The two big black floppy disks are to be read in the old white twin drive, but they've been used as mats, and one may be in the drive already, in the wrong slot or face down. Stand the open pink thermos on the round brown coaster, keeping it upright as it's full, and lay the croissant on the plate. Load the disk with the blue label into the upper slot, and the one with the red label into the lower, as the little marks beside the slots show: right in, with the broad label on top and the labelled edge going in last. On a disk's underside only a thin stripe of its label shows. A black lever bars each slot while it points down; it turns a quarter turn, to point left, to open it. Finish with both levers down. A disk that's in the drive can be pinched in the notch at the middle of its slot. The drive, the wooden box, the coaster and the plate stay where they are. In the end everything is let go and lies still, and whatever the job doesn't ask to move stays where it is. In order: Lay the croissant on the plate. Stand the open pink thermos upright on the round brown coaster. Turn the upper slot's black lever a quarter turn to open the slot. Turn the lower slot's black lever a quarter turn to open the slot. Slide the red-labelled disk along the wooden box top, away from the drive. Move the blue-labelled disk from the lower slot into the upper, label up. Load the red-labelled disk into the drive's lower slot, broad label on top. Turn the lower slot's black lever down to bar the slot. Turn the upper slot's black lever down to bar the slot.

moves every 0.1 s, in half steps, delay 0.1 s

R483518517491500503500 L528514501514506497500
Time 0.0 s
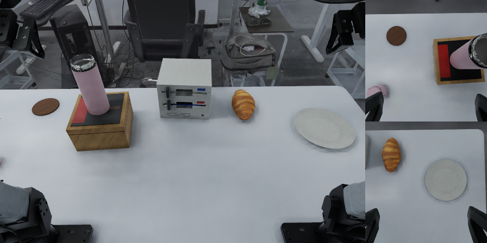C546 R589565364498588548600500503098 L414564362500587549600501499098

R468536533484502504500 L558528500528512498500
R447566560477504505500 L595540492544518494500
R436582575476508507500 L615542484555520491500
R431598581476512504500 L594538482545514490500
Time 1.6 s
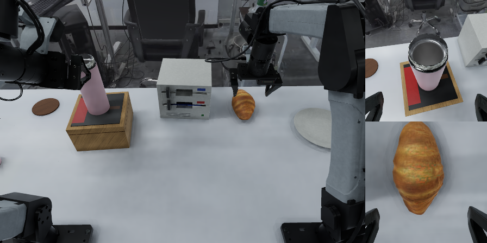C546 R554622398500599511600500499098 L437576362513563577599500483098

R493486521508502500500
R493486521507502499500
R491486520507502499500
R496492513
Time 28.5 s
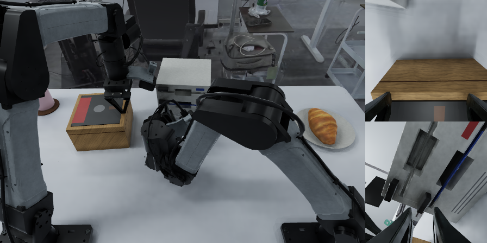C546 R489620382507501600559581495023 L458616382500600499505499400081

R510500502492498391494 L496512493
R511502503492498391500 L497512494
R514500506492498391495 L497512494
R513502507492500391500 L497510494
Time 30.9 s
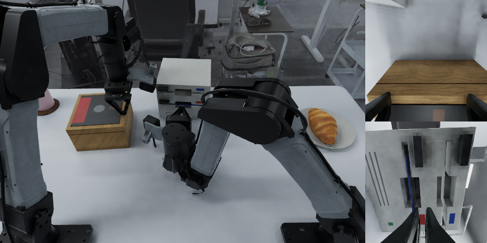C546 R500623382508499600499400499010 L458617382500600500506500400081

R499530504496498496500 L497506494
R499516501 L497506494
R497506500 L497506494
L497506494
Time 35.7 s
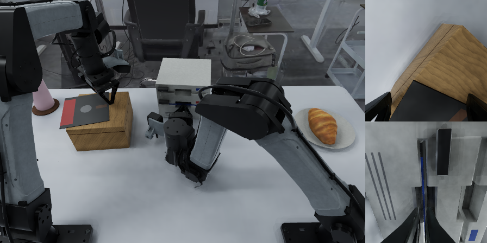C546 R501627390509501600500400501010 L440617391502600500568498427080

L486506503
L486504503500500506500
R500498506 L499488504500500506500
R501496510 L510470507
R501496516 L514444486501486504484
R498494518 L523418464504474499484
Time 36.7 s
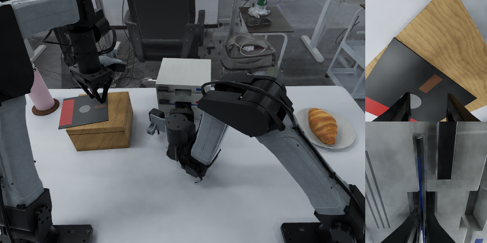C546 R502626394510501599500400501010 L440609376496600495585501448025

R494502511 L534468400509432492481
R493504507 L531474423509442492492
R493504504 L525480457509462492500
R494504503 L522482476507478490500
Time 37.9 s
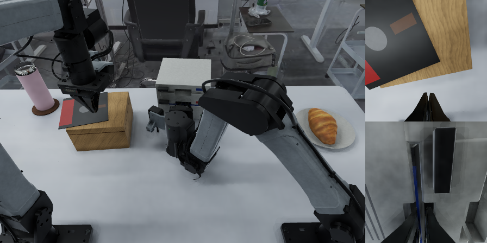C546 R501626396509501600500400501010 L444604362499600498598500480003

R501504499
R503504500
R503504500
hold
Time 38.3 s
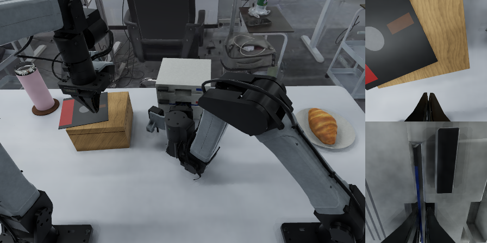C546 R501626396509501600500400501010 L444604362500600498598500480003

hold
R501502499499500499491 L500528497
R501502499499500499491 L500554494
L497562491
L497554491
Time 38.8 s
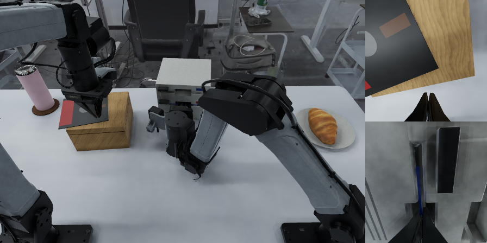C546 R501627396509501600500400501002 L445612361500600498598500480003

L499538496
L497530497
R499500473 L500516500
R497500450 L500506500
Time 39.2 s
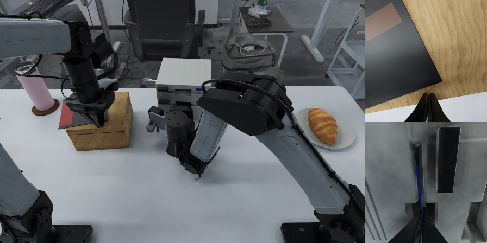C546 R501627396509501600500400501002 L444617361500600498598500480003

R499500424 L500506500
R495498402 L500506500
R494498392 L499506499
R495496394 L499506499
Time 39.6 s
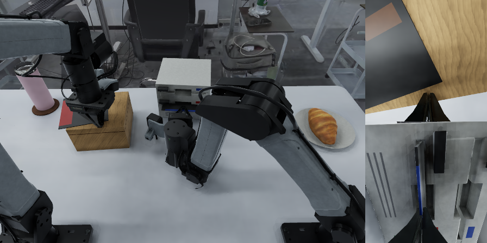C546 R500627385508501600500400501002 L444617361500600498598500480003

R496496395 L500506500
R498496397 L500506500
R498494397 L499506499
R498494397 L500506500
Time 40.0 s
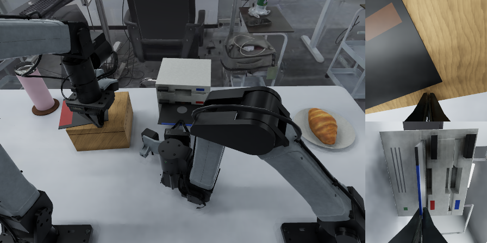C546 R498627370509501600500400501002 L444617361500600498598500480003

R500494411 L499506499
R503492425 L499506499
R507490452 L500506500
R509486475500506503499 L499506499
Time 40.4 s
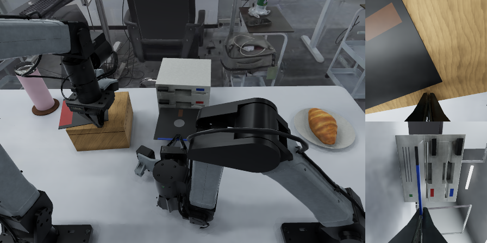C546 R497628358507501600498400501002 L444617361500600499598500480003

R510484487501506504499 L500506500
R507480490501504507499 L500506500
R506482489501504507499 L499506499
R506482489 L499506499
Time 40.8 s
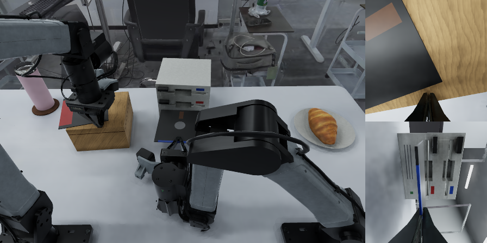C546 R498628358508501600496400501002 L444617361500600499598500480003

R502480490501502507499 L499506499
R499484493501502507499 L499506499
R500492497 L499506499
L499506499
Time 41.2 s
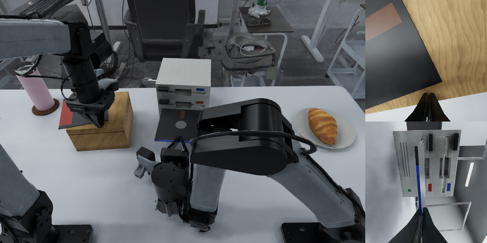C546 R498626357510500600499400501002 L444617361500600499598500480003

L499506499
L500506500
L499506499
R499488496501498516499 L500506508
R499476493504496533499 L500508517
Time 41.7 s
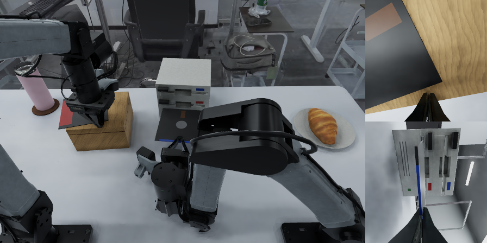C546 R498626356510501599500400501002 L444617361500600499598500480003

R500462492506496561499 L501508527
R499458490507496579499 L501506538
R499460490508496595499 L502506545
R499462490508496603499 L503508547
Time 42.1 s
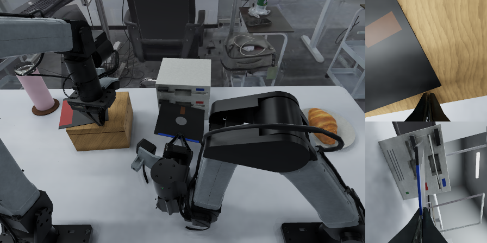C546 R498618355508500600533406498002 L445617364500600498598500479003

R502470493508496606499 L501508547
R500474494508496609499 L499508548
R499480496508498609499 L498508549
R497486497508496609499 L495508549
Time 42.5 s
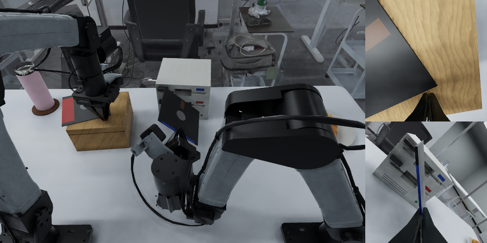C546 R498613353507500600576435495002 L447617369500600498598499479003

R499490499508498609499 L493508548
R499494499506498608499 L493510548
R497496500508498609499 L492510547
R497498500508498612499 L491510545
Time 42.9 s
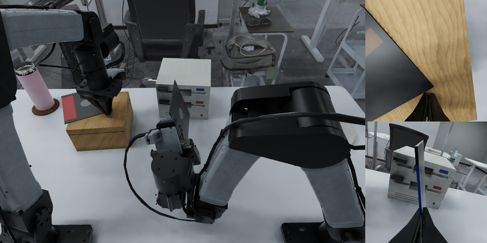C546 R498611353507500600598484494002 L448617374501600498598498478003

R496504501508498609499 L489512544
R496510501508498606499 L489512541
R494512503508500606499 L490512530
R494520503508500601499 L488512520
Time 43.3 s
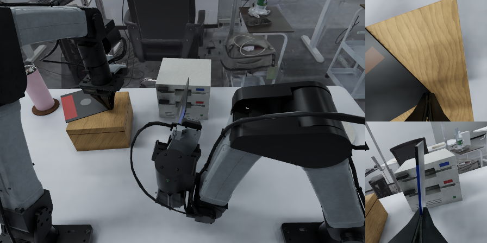C546 R498609353507500600592539494002 L448616379502600499598498479003

R493526504509502602499 L487512515
R491532505507502599499 L487512512
R490536507507502593499 L487512512
R490528507508504603499 L487512507
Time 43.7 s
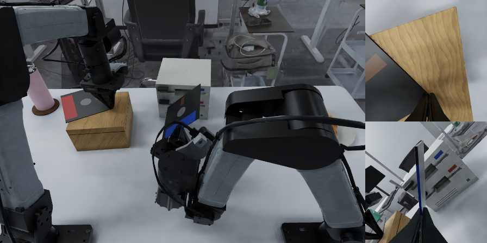C546 R499610353508499600560580496002 L448617380502600499598498479003

R490528507507504591499 L487512507
R491530508507504574499 L489512503
R491530508504504565499 L490512501
R491530508505502557499 L490512501
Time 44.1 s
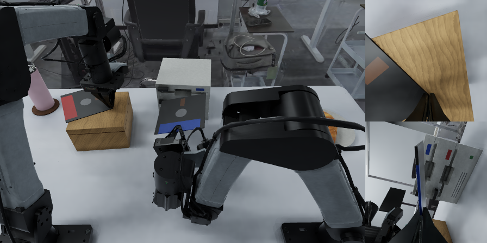C546 R498612353510500600521598498002 L448617380502600499598498479003

R494526508503502541499 L490512501
R494520508502502526499 L490512501
R494520508500502508499 L490512501
R494518508 L490512501
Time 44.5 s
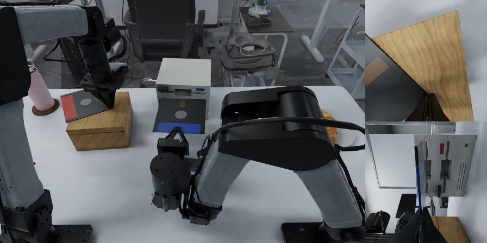C546 R498613353510500600503600500002 L448617380502600499598498479003

R496516507 L490512501
R494512506 L490512501
R494512506 L490512501
R497514503 L490512501
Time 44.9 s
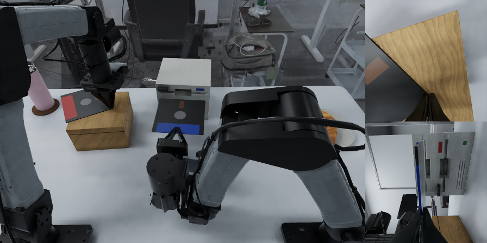C546 R497613354510500599500600500002 L448617380502600499598498479003

R500512503500500494499 L490512501
R500506503 L490512501
L490512501
L490512501
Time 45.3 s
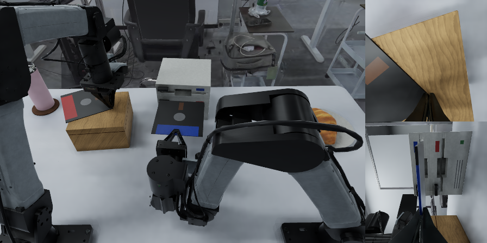C546 R497615354510500599502600500002 L448617380502600499598498479003

L490512501
L490512501
L490512501
L490512501
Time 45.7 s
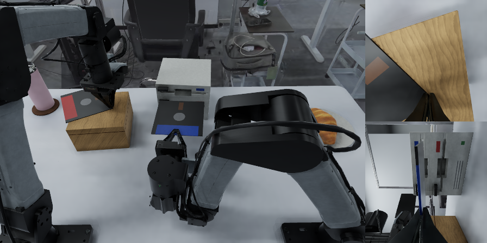C546 R497615354510500599503600500002 L448617380502600499598498479003

L490512501
L490512501
L490512501
R503498509500500503499 L494488500499498504500
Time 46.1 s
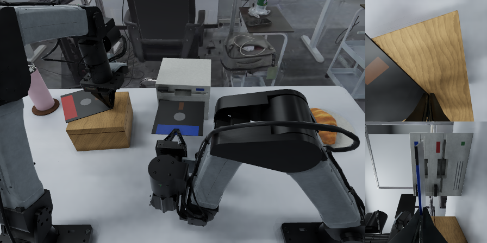C546 R497615354510500599503600500002 L448617380502600499598498479003

R504496518501498507499 L499462499
R504494524501498507499 L490420493517512492523
R500494525501496507499 L483384488539526480523
R497494523501494507499 L474356473554538467540
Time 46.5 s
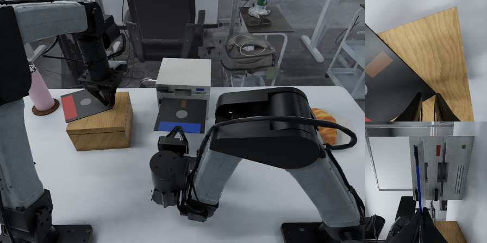C546 R499615357512500599502600500002 L446611379503600502597497475026

R495492524500494506499 L474344464564548460537
R494492523501494504499 L480360456563556459540
R494486520503494509499 L487380452562562460531
R491484511501494507499 L492394452563566459523
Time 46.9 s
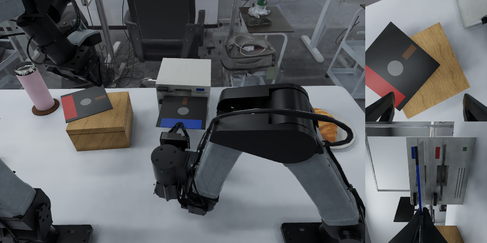C546 R499615361512500599501600500002 L438588375526591533589491455086

R490492504500494503499 L498396452566568456510
R492490500501494504499 L505404453566566459505
R492486500501496507499 L512410455564566460500
R493488501501496504499 L521428458554556467500
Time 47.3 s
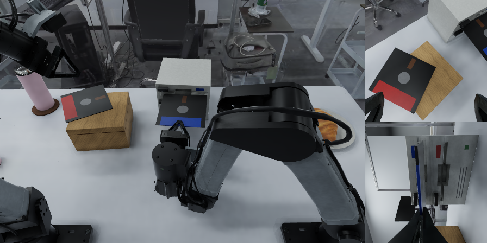C546 R499615362511500599502600500002 L431576369552572546573491433098

R494488500 L523438469550546474500
R494488500501496504499 L526452481537532481500
R497488500 L523466486524522488500
R499488499 L520476489516512490500
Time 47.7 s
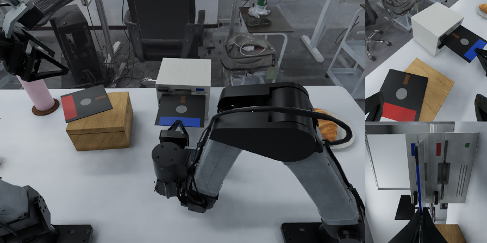C546 R498615362510500600502600500002 L433570366565559548560498420098

R500490500 L514480492510508493500
R501490499 L511484492507504493500
R501494499 L510486490504504493500
L509488492503502494500
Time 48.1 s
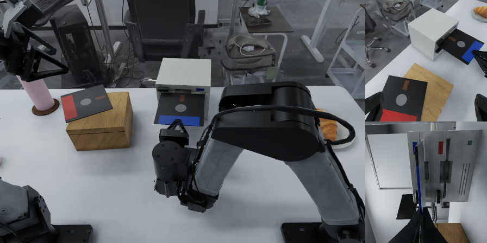C546 R498614362509500600500600500002 L433569366568556548558499419098

L507490493
L506492494
L503496494
L501498496
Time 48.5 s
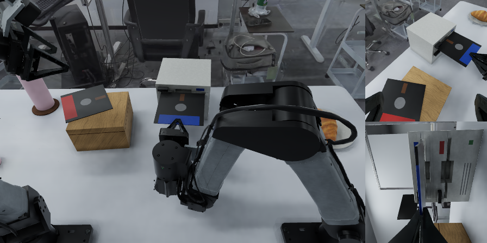C546 R498614362509500600500600500002 L434568366569554548557499418098

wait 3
R501500504
R500500508
R500500514
R501500518
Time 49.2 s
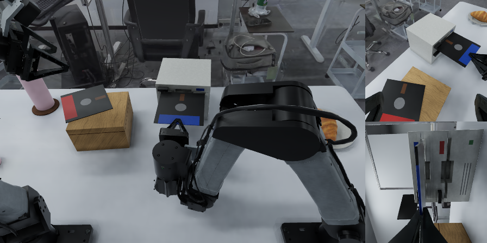C546 R498614362509500600500600500002 L434568365569554548557499418098

R500500520
R497500520
R497498514
R496498510
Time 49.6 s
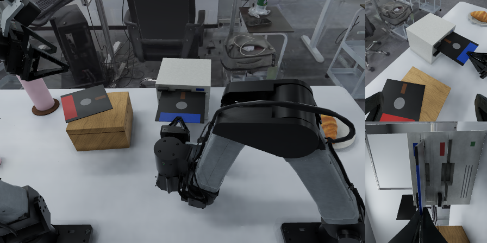C546 R499614365509500600501600500002 L434568365569554548557499418098

R496498507
R496498507
R496498507
R496498507
R496498507
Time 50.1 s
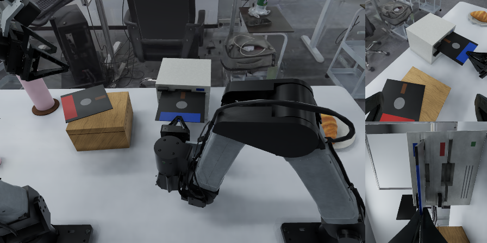C546 R499614365509500600501600500002 L434568365569554548557499418098

R496498504
hold
hold
hold
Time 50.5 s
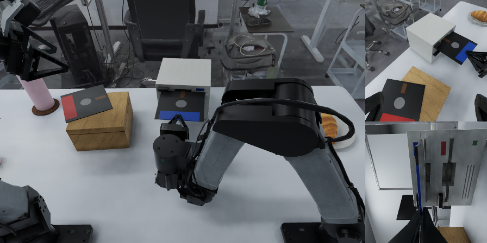C546 R498613366509500600500600500002 L434568365569555548557499418098

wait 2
R502502523 L477510505514494495500
R505500545499500501499 L455520510528488489500
R507500565 L422534523554484484488
R504498571 L406542526571484482488
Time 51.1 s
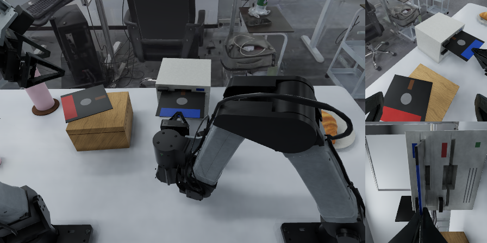C546 R499614372510501599501600499002 L425573368564546561565508425092

R504500571 L405564525575492492484
R503504572 L412576521572500503489
R503506575 L430598523566508517488
R503506578 L444624523559512524492
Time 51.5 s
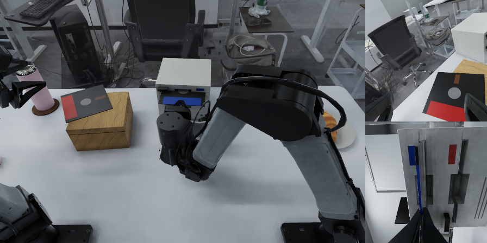C546 R500613384510501600500600499002 L406586375556518581567547443072

R501506571 L473638518548514524494
R500506561 L491642514538516522500
R499506548 L505616509520514509500
R498506538 L510590504508512503500
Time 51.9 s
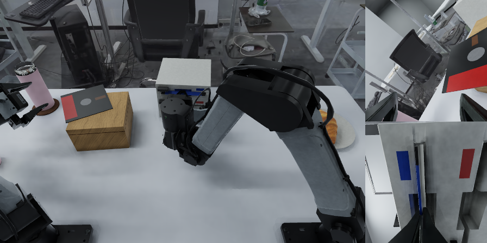C546 R501613394510502600500600498002 L400608379558506581551575458067

R497506523 L510548502503508500500
R496506513 L508524500500506497500
R496506507 L507512499
R496506507 L507512499
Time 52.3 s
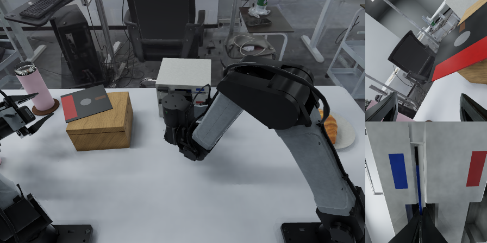C546 R501613396509502600500600498002 L400612379559505580549577459067

R496506507 L507512499
R496506507 L508512500
R496506507 L506510500
R496506507 L506506500
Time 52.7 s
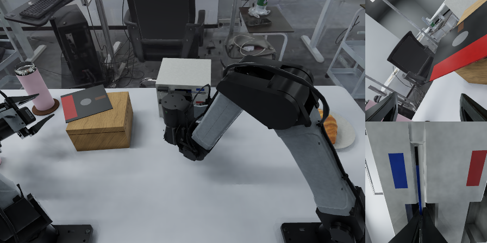C546 R501613396509502600500600498002 L401614379560505580550576458067

R496506507 L504502501
R496506507
R496506507
R498506507
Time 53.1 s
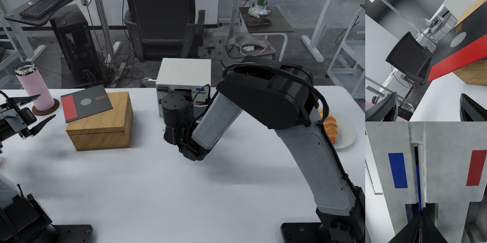C546 R501613396510502600500600498002 L401614379561505579550575457067

R497506506
R497506506500500500514 L504502501514502514500
R496506507500500500511 L507506504525506526500
R497508506500500500506 L514514503535510539500
R497502506 L517516503544512549500
R497502506 L515510505554514559500
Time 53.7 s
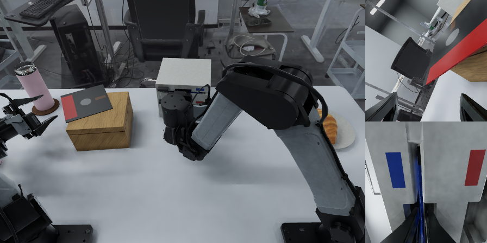C546 R501614396510502600500600498010 L403615379564502577533589470067

R497502506 L514512506555514560500
R497502489 L510506507550510555500
R495502472 L504500510544508549500
R494504453 L511496512532510533500
